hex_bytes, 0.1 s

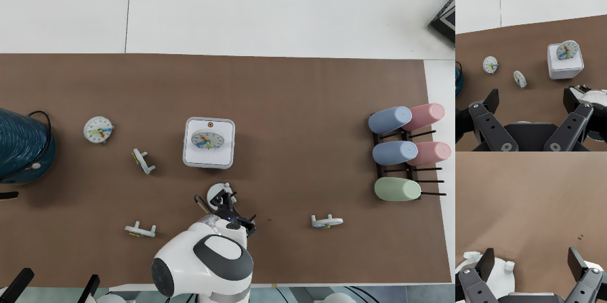R 62 692 -73, 50 82 28, 64 -13 -76, 87. L -218 318 -125, 4 74 67, 99 5 -12, 86. Camera 765, 1 99 14, 100 -1 0

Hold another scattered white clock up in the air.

7A87997987DA89E8A300080080080080080080004D
